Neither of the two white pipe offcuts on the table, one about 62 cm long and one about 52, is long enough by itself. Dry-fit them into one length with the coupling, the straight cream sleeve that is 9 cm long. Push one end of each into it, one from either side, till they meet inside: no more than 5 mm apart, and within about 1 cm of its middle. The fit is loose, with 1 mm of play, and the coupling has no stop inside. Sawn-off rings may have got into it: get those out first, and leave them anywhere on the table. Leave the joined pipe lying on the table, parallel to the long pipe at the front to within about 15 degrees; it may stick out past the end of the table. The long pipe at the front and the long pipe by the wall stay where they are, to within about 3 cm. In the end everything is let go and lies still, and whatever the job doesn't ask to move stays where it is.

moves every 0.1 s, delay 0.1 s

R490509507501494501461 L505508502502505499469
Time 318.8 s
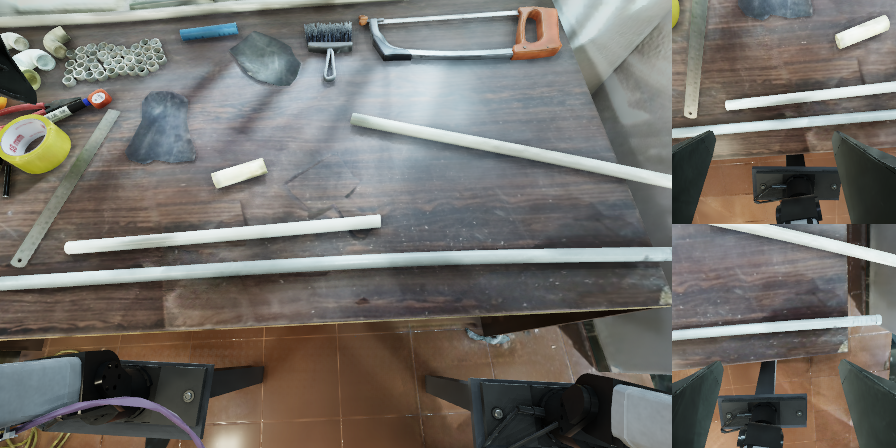C568 R586558303504586551600499494087 L413561313502588547600501495087

R479518514503489502461 L510517504504509497469
R472521516504485503477 L513519503505513496482
R466518514505483504500 L517516500507515495500
R465515514507482504500 L519515501508517495500
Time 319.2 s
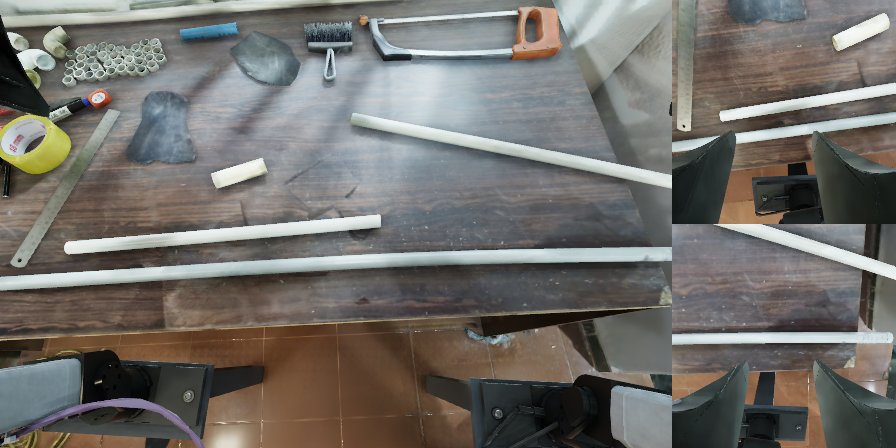C568 R582565308500587550600500501048 L415568315506588547599499490057

R465514513507482504500 L519514501508517495500
R465515512506481505500 L519516502507518495500
R464516513507480505500 L519517503508518494500
R465515513507481505500 L519515502508518494500
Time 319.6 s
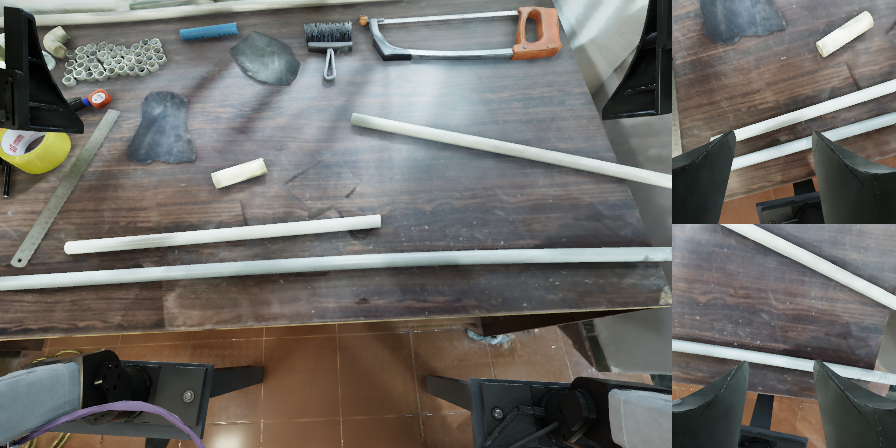C568 R572574315487584553598503519048 L419577316518584551596495474057

R464516513506480505500 L520515502508518494500
R464516514506480505500 L520515503508518494500
R464517514505480505500 L519514502508517494500
R464522515504480505500 L520515502508518494500
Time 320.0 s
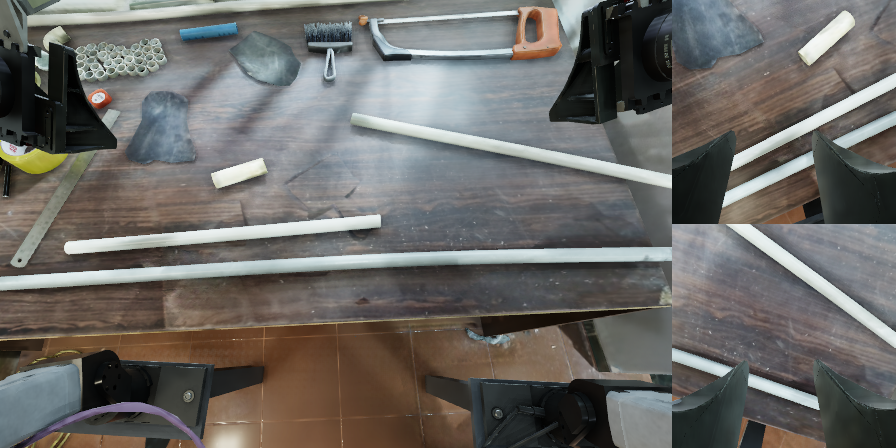C568 R563579320476580556594504535048 L423584318529581552592493461057

R464525516503480505500 L520514503509518494500
R465524515503480505500 L519513503509518494500
R464524515503480505500 L520514503509518494500
R463524515504480505500 L520514503509518494500
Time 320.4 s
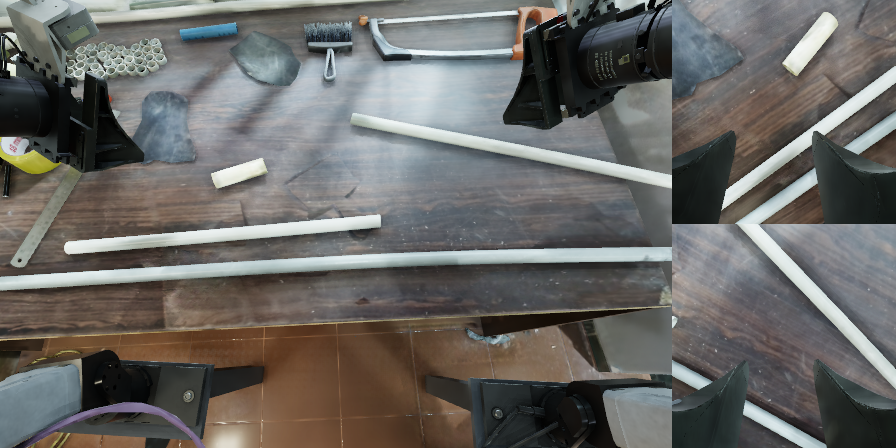C568 R553588327462576553585505553048 L428593319542576550583491445057

R463523513504480505500 L520514502508517494500
R463524513503480505500 L520516503508518494500
R463524514504479505500 L520518504508518493500
R464523513504480505500 L520519503507518493500
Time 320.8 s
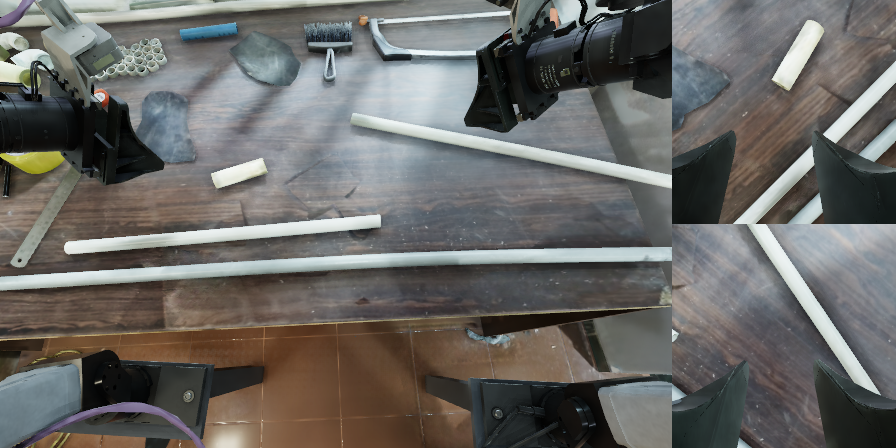C568 R543596333451572549574505567048 L433599320552570549574492433057

R464523513504479505500 L520519502507518493500
R463523513504479505500 L520519503508519493500
R464521514504479505500 L520518503507518493500
R463516518506479506500 L521518503507519493500
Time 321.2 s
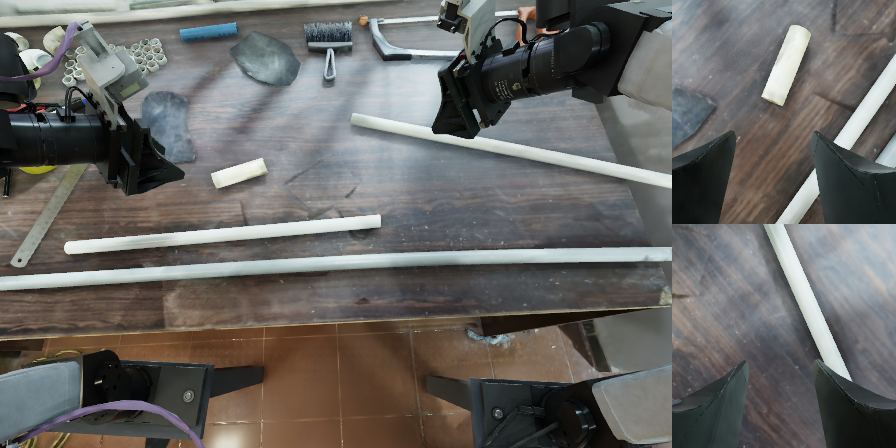C568 R534607337441570539561507579048 L437607322562565544563492423057

R462509523509479507500 L521517503508518493500
R463505523509480507500 L521516503508518493500
R471500516508484506500 L518509500506514494500
R474498514507486506500 L516506501506513494500
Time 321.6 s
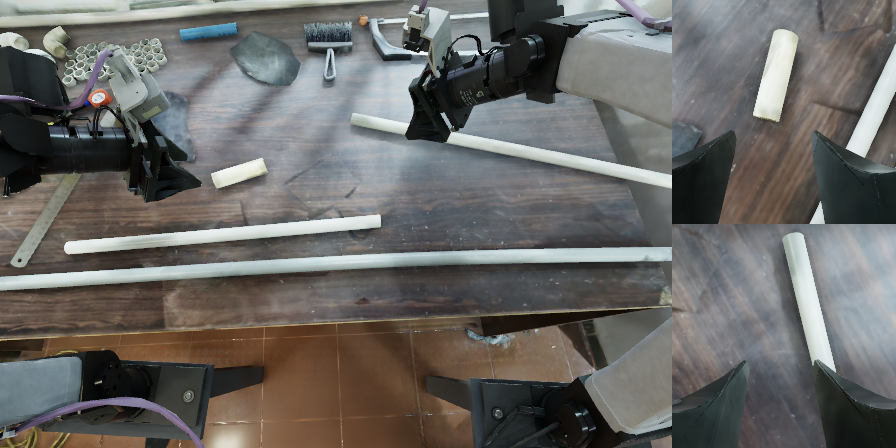C568 R526616342433568530546507588048 L440615323571560537551493414057

R476496514507488506500 L515504501507511495500
R476497514507488506500 L514506501506511495500
R478498511506489505500 L514505500504510495500
R481496510506490505500 L512503501504509495500
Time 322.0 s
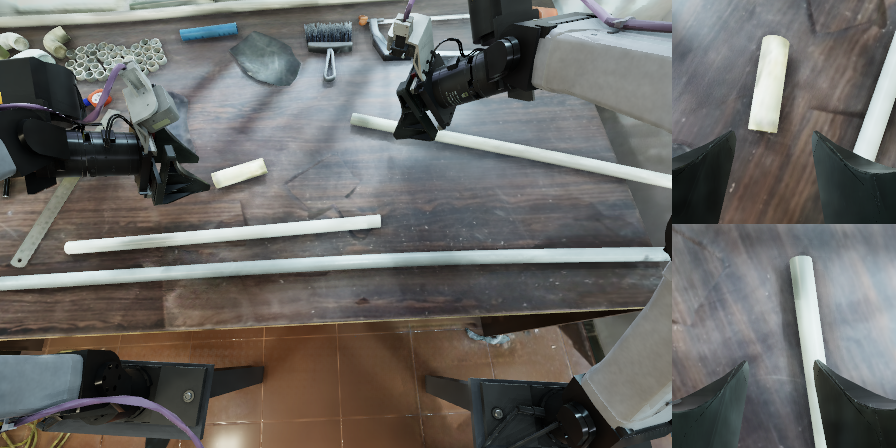C568 R521619345429565525538505593048 L443618323575557533543495410057

R482494510506492505500 L511501502505508496500
R483494510505492505500 L510499502505507496500
R483494510505492505500 L510499502504506496500
R484495509504492504500 L510500501504506496500
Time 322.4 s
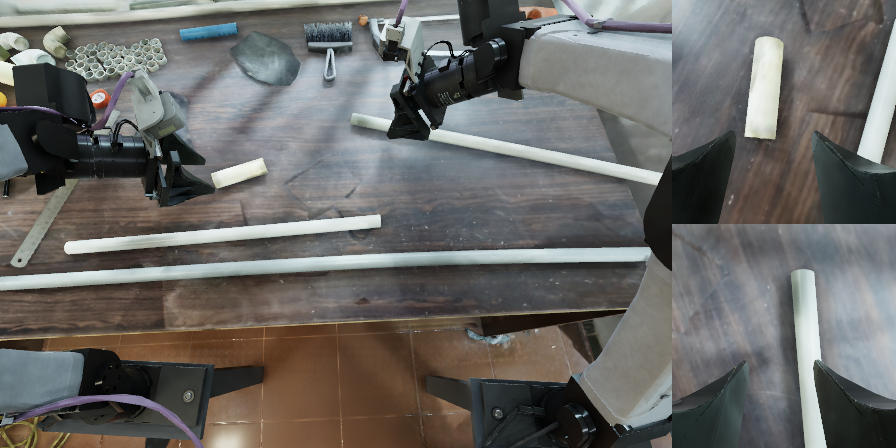C568 R519621347427564523533504594048 L444620323577555531539496408057

R485495507504493504500 L510500501503506496500
R487493505503494504500 L509499500503505496500
R489492504503496504500 L508498500502504496500
R489491504503496504500 L508496500502504496500
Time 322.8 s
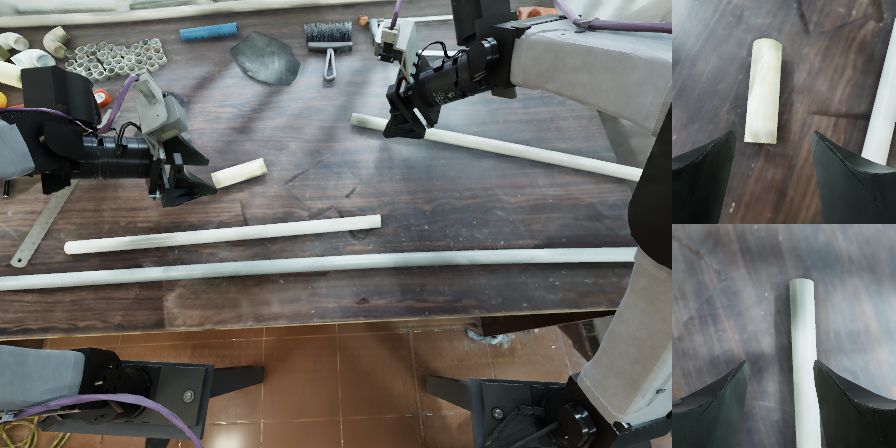C568 R517622348425563521529503596048 L445621324579554529537497407057

R490491503502496503500 L507496499502504496500
R490491503503496503500 L507496500502503497500
R490491504503497503500 L507496500502503497500
R492494502502497503500 L506497500501502497500
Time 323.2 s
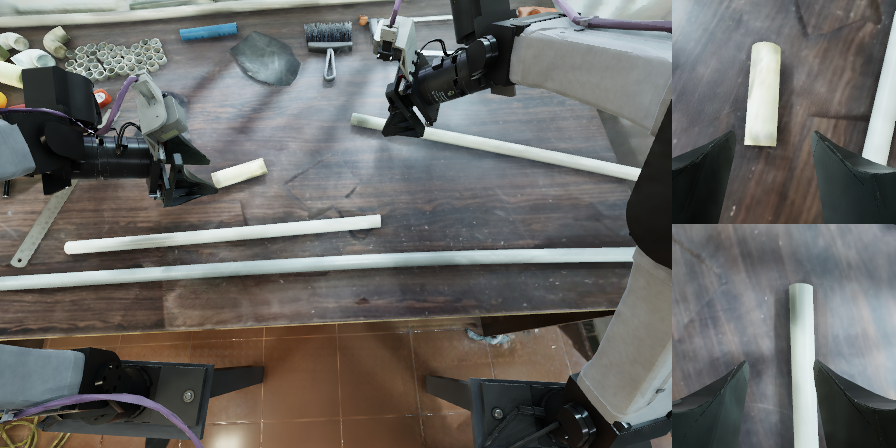C568 R516621349424562521528502596048 L446621324580553529536497407057

R495495502501498502500 L504498500
R498497502 L502499500
hold
hold
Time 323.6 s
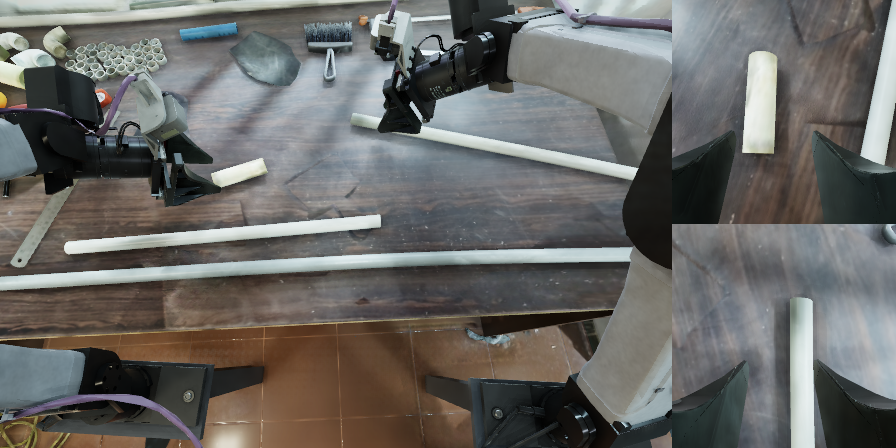C568 R514620349423560520526501597048 L447620324581551528534497406057

hold
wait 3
R500507508 L502507507500501501500
R499512515 L504512513500502501500
R500513515500501500500 L504512514499503501500
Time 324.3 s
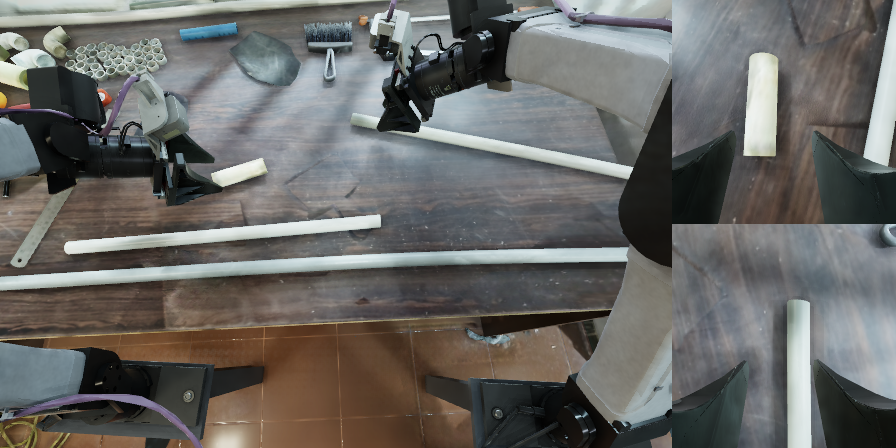C568 R514620351422560520526501597048 L447622324582551527533497406057

R501515508 L501508514
R502512505 L499503515505501501500
R502510505 L499503513505500501500
R503512502 L499503509503500501500
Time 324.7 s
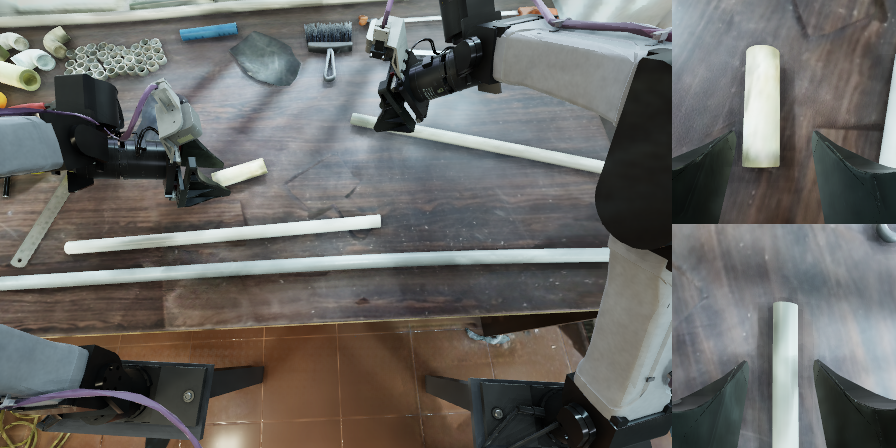C568 R513625354422560520526501597048 L448627326582551525531496405057

R503511501 L499503505
R504512499 L499504504
R504513498 L499505504
R504514498 L499507503
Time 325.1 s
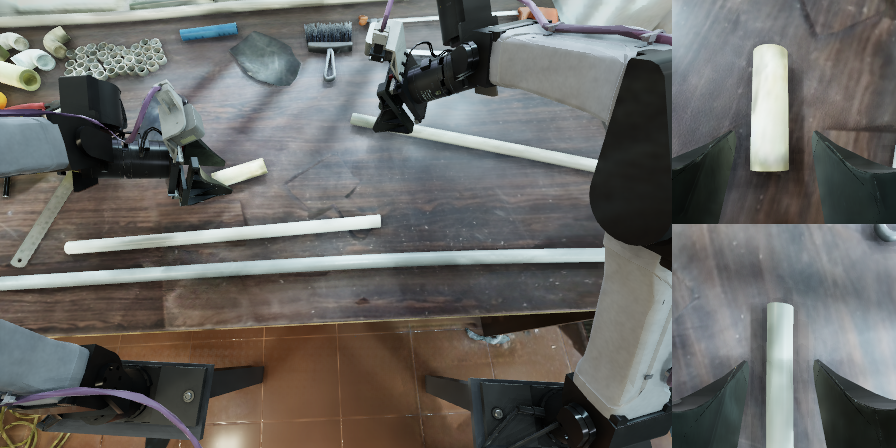C568 R513626355422560521526500597048 L448629327582551525531497405057

R504516496497501499500 L499507501
R505515494497501499500 L499506500
R505512495497501499500 L499503499
R505510495
